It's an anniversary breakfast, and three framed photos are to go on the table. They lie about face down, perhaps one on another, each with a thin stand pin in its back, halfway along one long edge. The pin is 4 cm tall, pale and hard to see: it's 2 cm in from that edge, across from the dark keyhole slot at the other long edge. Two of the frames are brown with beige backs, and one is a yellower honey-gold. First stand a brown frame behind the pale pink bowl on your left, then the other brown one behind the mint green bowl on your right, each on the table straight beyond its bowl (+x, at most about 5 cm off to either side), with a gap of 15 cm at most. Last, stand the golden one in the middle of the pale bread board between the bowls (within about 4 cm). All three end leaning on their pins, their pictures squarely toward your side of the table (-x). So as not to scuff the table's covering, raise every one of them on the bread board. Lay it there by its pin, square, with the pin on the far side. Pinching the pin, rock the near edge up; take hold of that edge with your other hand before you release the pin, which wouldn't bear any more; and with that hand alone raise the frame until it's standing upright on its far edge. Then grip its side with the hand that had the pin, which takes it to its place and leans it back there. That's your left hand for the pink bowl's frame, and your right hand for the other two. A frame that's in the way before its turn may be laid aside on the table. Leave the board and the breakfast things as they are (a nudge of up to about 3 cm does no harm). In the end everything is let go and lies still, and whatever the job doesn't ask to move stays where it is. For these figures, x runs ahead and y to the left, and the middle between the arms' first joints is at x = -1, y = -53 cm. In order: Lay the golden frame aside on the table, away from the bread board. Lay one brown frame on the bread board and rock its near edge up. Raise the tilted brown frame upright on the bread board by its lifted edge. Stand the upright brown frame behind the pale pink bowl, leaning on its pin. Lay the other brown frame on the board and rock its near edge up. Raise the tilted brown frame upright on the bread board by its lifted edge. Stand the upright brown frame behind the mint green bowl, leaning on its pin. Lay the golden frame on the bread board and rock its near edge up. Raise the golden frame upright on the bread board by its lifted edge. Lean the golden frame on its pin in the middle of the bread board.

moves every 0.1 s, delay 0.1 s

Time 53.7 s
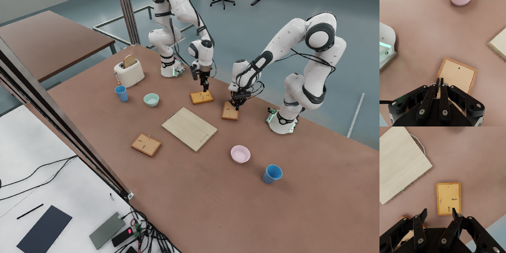C553 R525730515499600503476497597074e464597593 L587751481509596472401506490008e648597461

L459468475504525504492
L458473477505525503492
R499501496498492502500 L457479481506526503492
R498502491495484504500 L456482481506526503492
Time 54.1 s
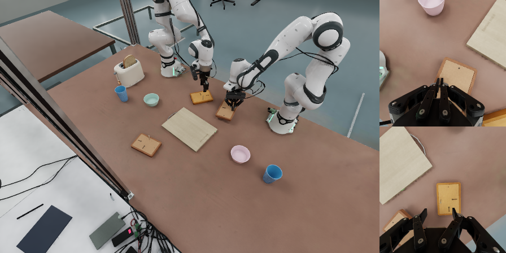C553 R525730516499600503476497597074e464597593 L576744474503597475401507515008e653596461

R497503487493478506500 L454485481506527503493
R498503483492475507500 L453489482506527503492
R499504481492474507500 L452493483506528503493
R500504480492473507500 L452496484506528503493
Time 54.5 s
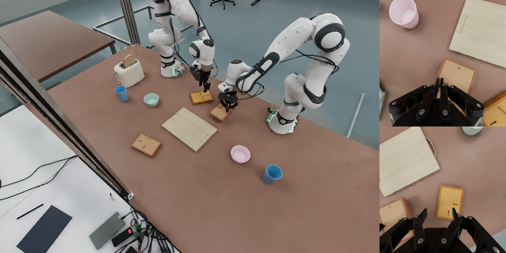C553 R523730513493600496454500589074e465597593 L564741467497598483410505544008e650596458

R501504479492473507500 L451497484505529504492
R502504479492473508500 L451497483504529504492
R503503479493473509500 L450496483504529505493
R504503479493473509500 L449495483503529505492
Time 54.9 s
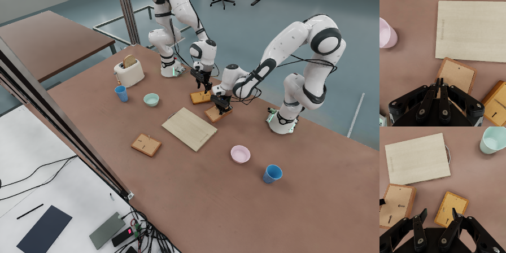C553 R522731509487598488434501576074e465598591 L553741461493599489423502564008e643597454

R505502479494473509500 L449494484503528506493
R505503478494473510500 L449493484503528507492
R505503479495474510500 L449493485503528507493
R505503479495474511500 L449493486503528507492
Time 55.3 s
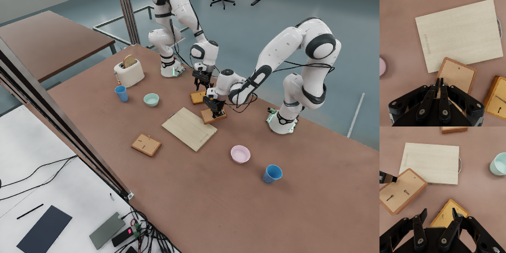C553 R521731504481596477415496553074e466599589 L539742454487599495448497585008e634599448

R506503479495474512500 L449492487504527508492
R506503479496474512500 L449492488504527508492
R506502480496474513500 L449492488504527509492
R505502481497475514500 L449492489503527509492
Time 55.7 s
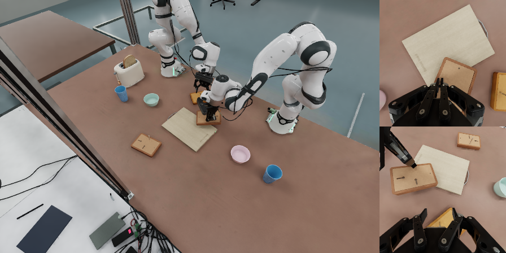C553 R520732500477593470406488533074e467599586 L529742448484599501471494595008e628602442

R505502481497475516500 L448492490503527510492
R504501481497476516500 L447492490503526510492
R504501480497476517500 L447494491503526511492
R504501480497476517500 L448495491502526511492
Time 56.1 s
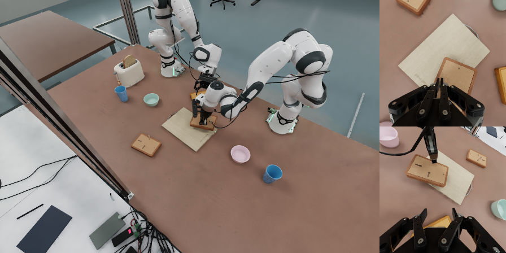C553 R520733495472588461404473507074e468601583 L516744441479597508502492600008e621608433

R504501480497476518500 L454500494502521510493
R504502479498477518500 L461504497502517509492
R504502479498478519500 L471506502502511507492
R504502479498478520500 L479507506501507506492
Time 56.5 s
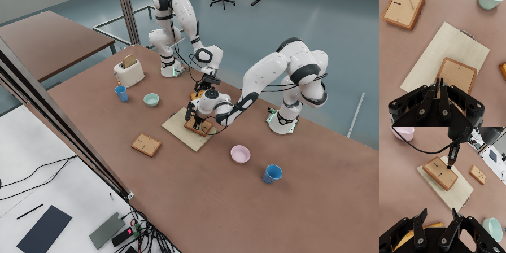C553 R519733491468582453411457486074e470602580 L507748437476596515520490597008e615614426

R504502479498478520500 L485505508500504505492
R505502479499478520500 L488502507499503505493
R504501478499479521500 L489498505498502504492
R504501478499479521500 L492500505498502504492
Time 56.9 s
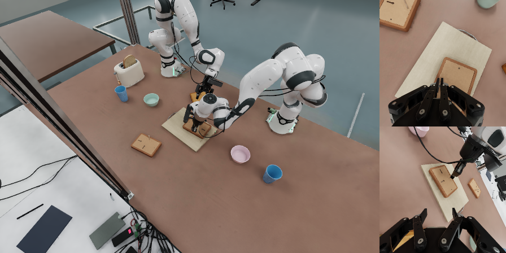C553 R518734487463575446426441468074e472604577 L505751437475595516522489597008e612617423

R505501482499485515500 L492500505499502503492
R506501483499487514500 L493502505499502503492
R505500483499487514500 L493503505499502503492
R505499483498487514500 L493504505499502503492
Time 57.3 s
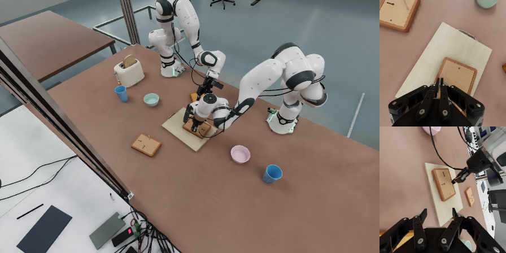C553 R518734484460570442441431458074e473606574 L505751437475595516523490597008e612617424

R505500484498486515500 L493504505499502503493
R505500484498486515500 L493504505499501503493
R505501484498486515500 L493504505499501503493
R506500487498490511500 L493504505499501503493
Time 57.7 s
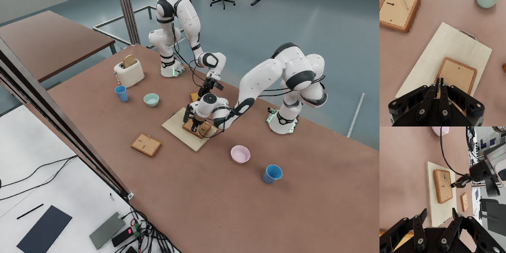C553 R517734481458565437457424451074e475607572 L504751437474595516523490597008e612617424

R506500489498494507500 L494504505499501503493
R507499491498496504500 L494504505
R507498492497497502500 L494504505
R507498492497497502500 L494504505
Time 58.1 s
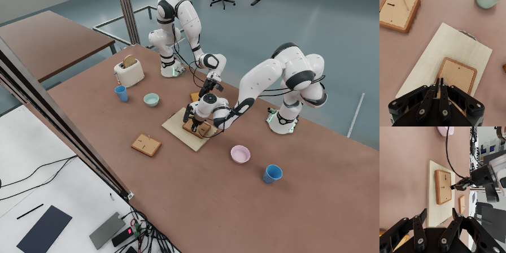C553 R517735480457564436462423449074e476608571 L504751437474595516523490597008e612617424

R506498493497497501500 L494504505
R506498493497497501500 L494504505
R506498493497498501500 L494504505
R506498493497498501500 L494504505
R506498493497498501500 L494504505
R506498494497498501500 L494504505
R506498494497498501500 L494504505
R506499495498498501500 L494504505
R505500495498498501500 L494504505
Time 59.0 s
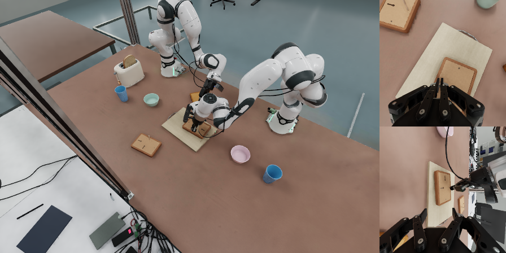C553 R518734479458563435462423449074e476608571 L504751437474595516523490597008e612617424

R504500495 L494504505
R504500495 L495504505
R504500495 L495504505
R504500496 L495504505
R504500497 L495504505
R503500498 L495504505
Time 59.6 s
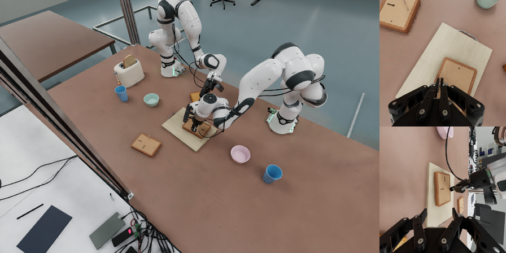C553 R518734479458562434464422449074e476609571 L504751437474595516523490597008e612617424

R502500498 L495504505
L495504505
L495504505
L495504505
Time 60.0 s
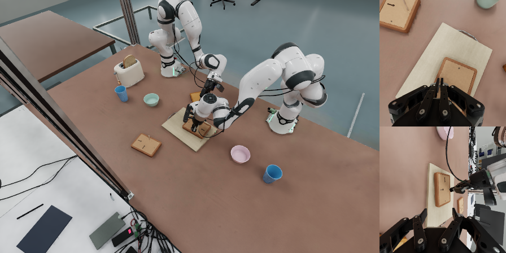C553 R519734478458562434464422449074e477609571 L504751437474595516523490597008e612617423

L495504505
L495503503502501501493
L496501501504501499493
L496500500508501496493
L495500499511501494493
L494499498514501492493
L494499499516501491492
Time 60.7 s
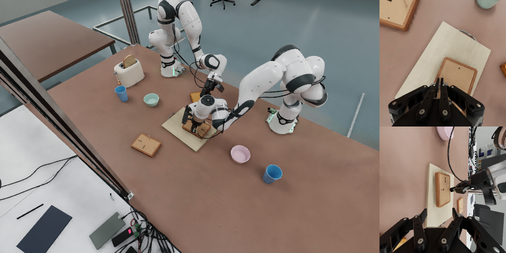C553 R519734478458562434464421449074e477609571 L504751436480595522522483596008e612620419

L493499500517501491492
L492499502517501492492
L491499503517501492492
L491499504516500492492
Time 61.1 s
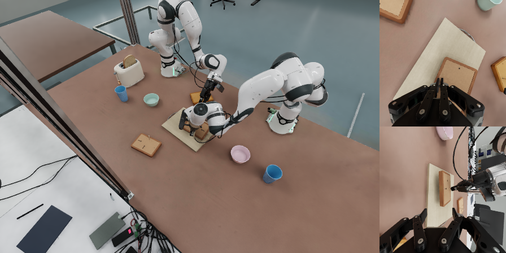C553 R519734478458562433464421450074e477609571 L504751434489593534520469593008e611625413

R492503488496500503500 L491499505515500493492
R484506476492500506500 L491499505515500494492
R479511469491500507500 L491499506513501495492
R478516466492501507500 L492499507512501496492
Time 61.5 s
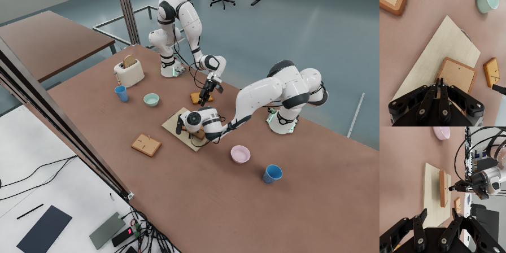C553 R515734473456555429468416455074e478611568 L503751432498589546515455588008e608632408

R482518469494501505500 L492499508510501498492
R485518471496501503500 L492499508508500499492
R488516475 L493499509506500500492
R489513479 L493499510505501502492
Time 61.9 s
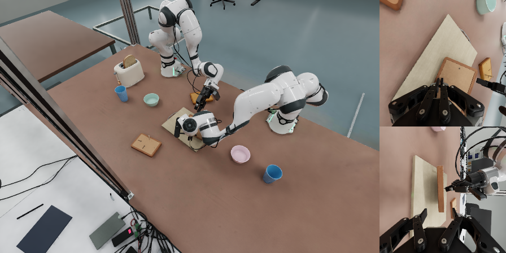C553 R509740464453549426471413461074e480616562 L502751432502586552513448585008e606636406

R491510484 L494499510504501502492
R492508487 L494499510503501503492
R494508489 L494499510503501503492
R494508491 L494499510503501503492
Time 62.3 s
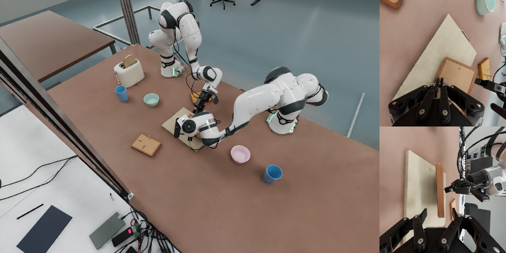C553 R507742460452547426472412462074e480618559 L502751432502585552513448584008e606636406

R494508492 L494499510503501503492
R494509493 L494499510503501503492
R494509492502499498500 L494499510503501503492
R494509492503499498500 L494499510503501503492
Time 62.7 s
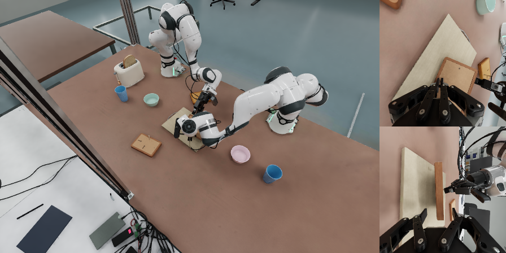C553 R506743458452546426473411463074e480620558 L502751432502585552513448584008e606636406

R495509493503500498500 L494499510503501503492
R497508496503500497500 L494499510503501503492
R498506497503499498500 L494499510503501503492
R499505499503499498500 L494499510503501503492
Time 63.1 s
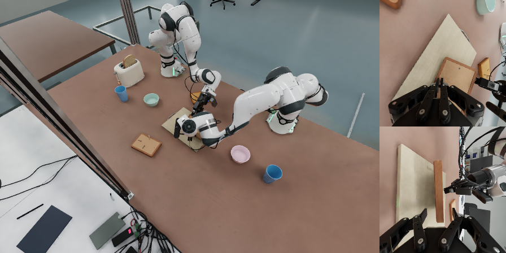C553 R505744456452546426473411463074e480621557 L502751432502585552513448584008e606636406

R499505499503499498500 L494499510503501503492
R499504499503499498500 L494499510503501503492
R499504499503499498500 L494499510503501503492
R499505500503499498500 L494499510503501503492
R499505500503499498500 L494499510503501503492
R498505500503499498500 L494499510503501503492
R498505500503499498500 L494499510503501503492
R498504500503499498500 L494499510503501503492
R498504500503500498500 L494499510503501503492
R498504500503500498500 L494499510503501503493
R497505498503500498460 L494499510503501503492
R495505496503500498460 L494499510503501503492
R495505496503500498460 L494499510503501503492
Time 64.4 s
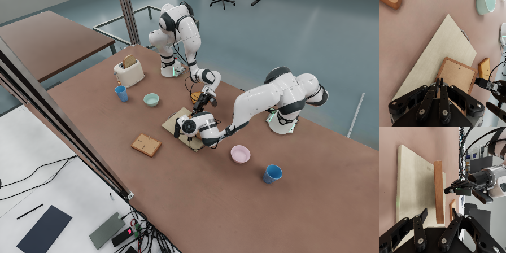C553 R505744455452546426473411463057e480621557 L502751432502585552513448584008e606636406

R496506496503499498460 L494499510503501503492
R497506498503499498460 L494499510503501503493
R498505499503499498469 L494499510503501503492
R498504499503499498477 L494499510503500503492
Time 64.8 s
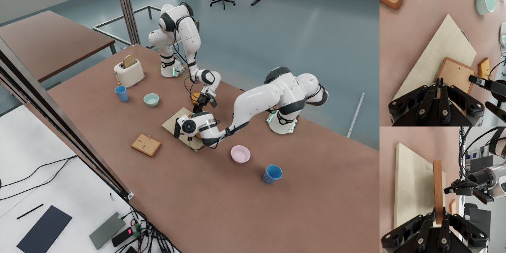C553 R504744455452546426473411463023e480621556 L502751432502585552513448584008e606637406

R498504499503499498477 L494499510503500502493
R498504499503499498478 L494499510503500502493
R498504499503499498490 L494499510503500502493
R498504499503499498490 L494499510503500502493
R498504499503499498490 L494499510503500502493
R498504499503499498490 L494499510503500502493
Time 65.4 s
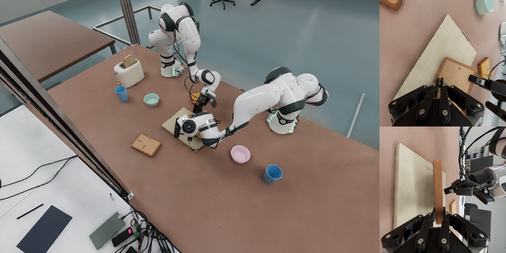C553 R504744455452547426472412462023e480621556 L502751431502585553513448584008e606637406

R498504500 L494499511503500502493
R498504500 L494499511502500502493
R498504500 L494499511502500502493
R498504500 L494499511502500502493
R498504500 L496497505502500502540
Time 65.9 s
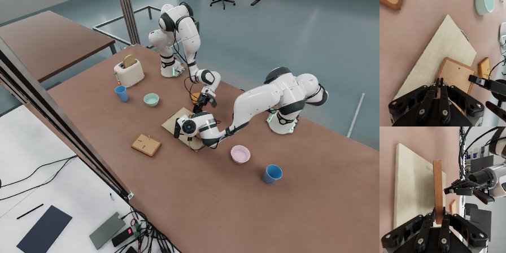C553 R504744455452547426472412462023e480621556 L502751431502585553514448584008e606637405

R498504500 L498494499502500502540
R498504500 L501485491502500502540
R498503500 L503474482502499502540
R499502501 L509462475501500504540
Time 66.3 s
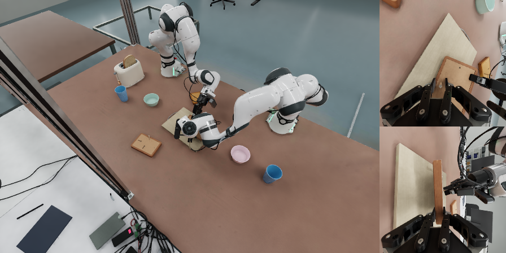C553 R504745454453548426471412461023e479621556 L503752430502584554514447584038e607637405

R500500502 L516455473501502505540
R500497501503500499490 L528454474499504509531
R501496500506500498490 L538456476497506513519
R501495500506500497490 L539465485496506511507
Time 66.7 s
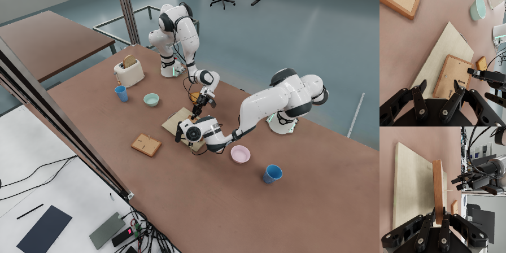C553 R504745453454550426470413460023e478621556 L505743420495582556520445581087e614633401

R499492500510500494490 L545470486494506515500
R497490501513501492490 L547473487492506519500
R495488500517501490490 L543477490492505519500
R493487499518501488490 L541482492491504515500
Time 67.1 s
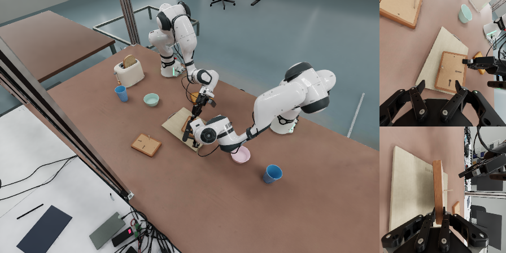C553 R503744451457557430466418454023e475619556 L511737415485581556533451580087e624625399

R492488498519501488490 L537486495491503512500
R492489498518501488490 L530488497491503511500
R492491498518501488490 L525489499492503510500
R493492498518501488490 L524490498492502510500
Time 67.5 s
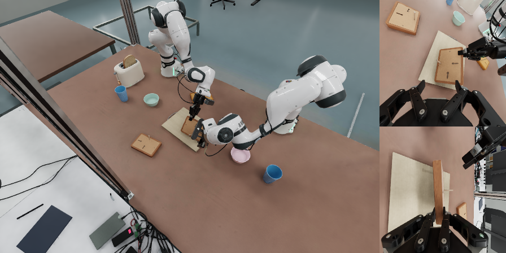C553 R500739447467575443456434439023e466616557 L518734412473580554544460580087e635618400

R493493498518501488490 L523491497492502510500
R493495497518501489490 L523491497491501510500
R493496497518501489490 L523493498491501510500
R495497496518500488490 L523494498491501509500
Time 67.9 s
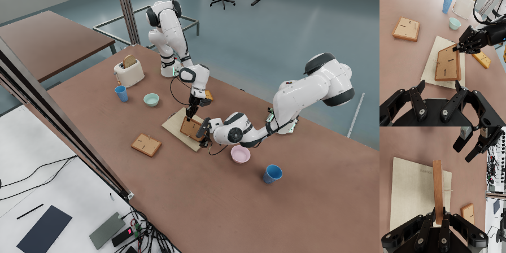C553 R497737445475586455449449431023e460615556 L520732411465577553550468580087e641616399

R498499493518500488490 L523496499491501509500
R499500491519500488490 L522497499490501508500
R500501491519500488490 L520499500490501508500
R501502491519500488490 L519500501491501508500
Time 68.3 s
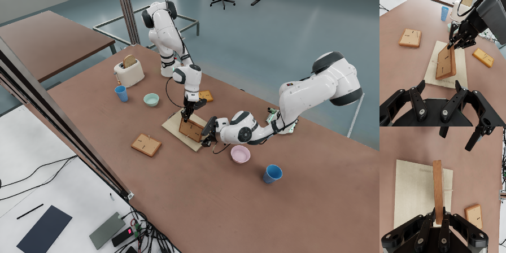C553 R492735441487595472443469424023e453617553 L522729410455574550555479581087e647615399

R503504492518499489490 L516503503491501508500
R504505493517499489490 L514504504492501509500
R506506495516499490490 L511506506493501509500
R508507497515499490490 L509506508494501510500
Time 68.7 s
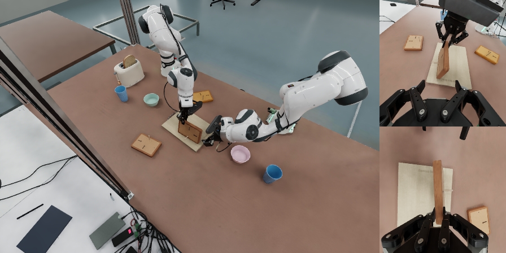C553 R489734437495598483441483421023e448621549 L524729409449573545557489581087e651614398

R509507500514498491490 L500513513496501509500
R511508502513498492490 L493520519497501508500
R512508504511498493490 L487526523498501505500
R514508505509498494490 L485528523
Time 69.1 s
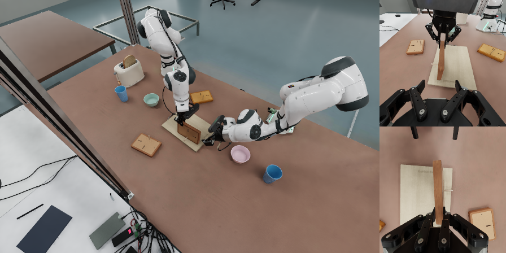C553 R487734434501600492440494420023e445626545 L523732411442569543558499581087e652619393

R515508507508498495490 L488524519
R515508509507498496490 L489519514
R516508510506498496490 L490514509
R516508511506498496490 L492512506
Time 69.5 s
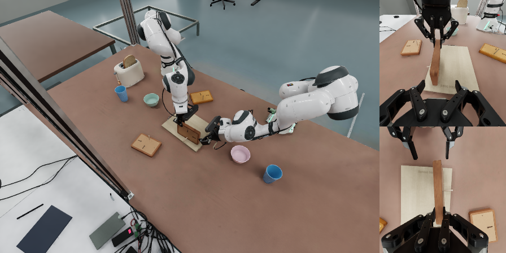C553 R487734433503600494440497420023e445628543 L519739416442568544559498581087e647625388

R516508511506498496490 L493510505
R516508511506498496490 L495508504
R516508511506498496490 L496507504
R516508511506498497490 L496507504
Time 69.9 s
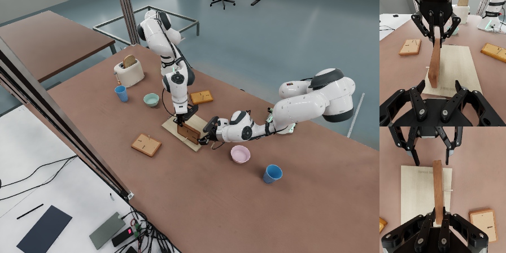C553 R487734433503600494440497420023e445628543 L516741418442568544559498581087e644627388

R516508511506498497490 L496508504
R516508511505498497490 L495509505
R516508511505498497490 L497507504
R516508512505498497490 L498505503
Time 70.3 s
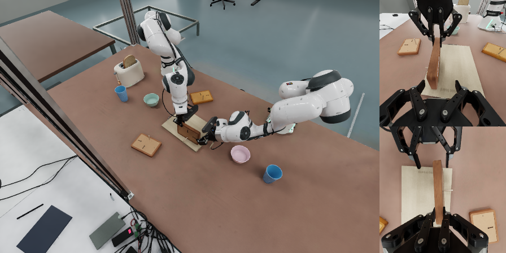C553 R487734433503600495440498420023e445629543 L515743419442568544559498581087e642628387

R516508512505498497490 L500502501
R516508512505498497490 L501501500497501500500
R516508512505498497490 L501501500497501500500
R516508512505498497490 L501501501497501500500
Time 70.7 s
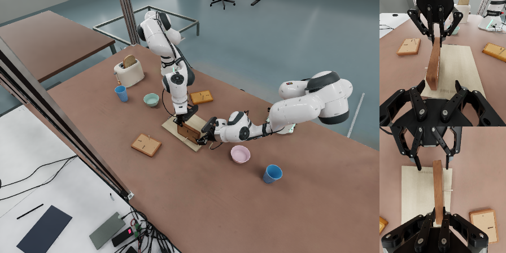C553 R487734434504600495440498420023e445629543 L515744419442568544558498581087e641629387

R514508510504498498490 L502501501497501500500
R500500500500500500490 L500500500500500500500
hold
hold
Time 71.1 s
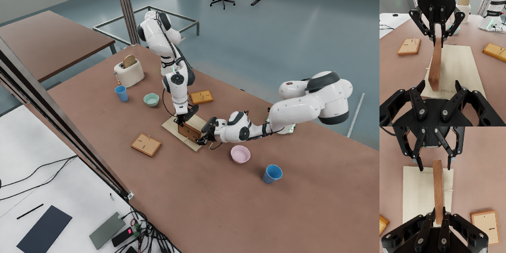C553 R488734434504600496440499420023e445629543 L514744419441568544558497581087e641630387

hold
L503500502
L503500501
L503500501
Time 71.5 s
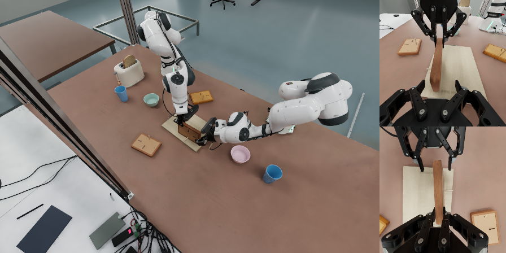C553 R488734434504600496440499420023e445629543 L514744418441567544558497582087e641630386

R500501500 L501499500497501499500
R500502500501499499490 L499498498496502499500
R500503499 L497497497495502499500
R499505499503499499490 L496497496494502499500
R500504499 L498498497494503499500
R500504500 L500499498494503498500
R500504500 L503500498495502498500
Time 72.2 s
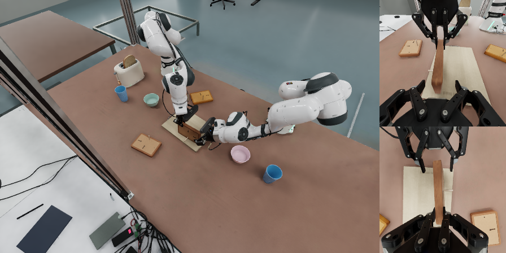C553 R488734433505600497440500420023e445630542 L512743418440567544558498581087e640630386

R501504501 L504500498495502498500
R501504501 L505500498495502498500
R501504502 L505500498495502498500
R501504502 L505500498495502498500
R501504502 L505499498495502498500
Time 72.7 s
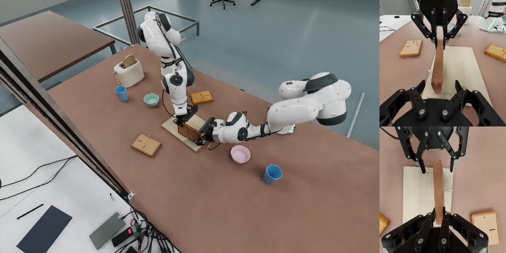C553 R487734433505600497440501420023e444630542 L511743418440567544558499581087e640630386

R501504502 L505499498496502498500
R501504502 L505499498496501498500
R501504502 L505499498497501498500
R501504502 L505500499498501498500
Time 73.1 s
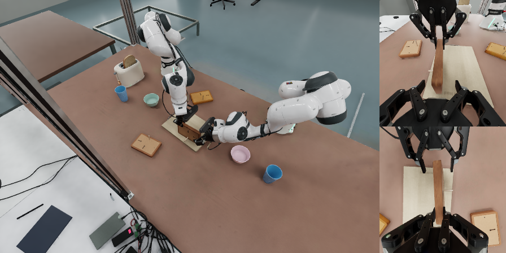C553 R487734433505600497440501420023e444630542 L511743417441568543559500581087e640630387

R501504502 L505500499498500498500
R501504502 L505500500498500498500
R501504502 L505499500
R501504502 L505499500
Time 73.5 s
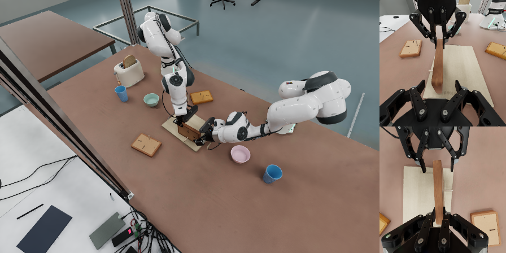C553 R487734433505600498441501420023e444630542 L511743417441568543559500581087e639630387

R501504502 L505499500498500498460
R502504502 L505499500498500498460
R502504502 L505499500498500498460
R502504502 L505500500498500498460
